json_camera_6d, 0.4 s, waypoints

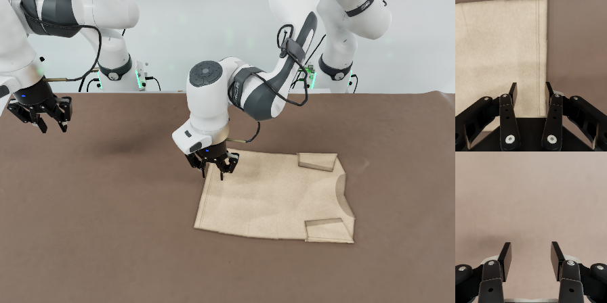R -432 -60 875, -2 60 80, -100 4 -5, 46. L -39 63 966, 1 64 77, -98 -15 14, 47. Camera 877, 2 -60 -80
{"right": {"position": [-0.432, -0.060, 0.875], "rotation": [0.063, 0.802, -0.594, -0.998, 0.042, -0.050], "gripper": 0.046}, "left": {"position": [-0.039, 0.063, 0.966], "rotation": [-0.199, 0.753, -0.627, -0.980, -0.145, 0.137], "gripper": 0.047}}

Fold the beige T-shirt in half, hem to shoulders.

{"right": {"position": [-0.432, -0.060, 0.875], "rotation": [0.063, 0.802, -0.594, -0.998, 0.042, -0.050], "gripper": 0.046}, "left": {"position": [-0.058, 0.074, 0.994], "rotation": [-0.168, 0.786, -0.595, -0.986, -0.142, 0.090], "gripper": 0.046}}
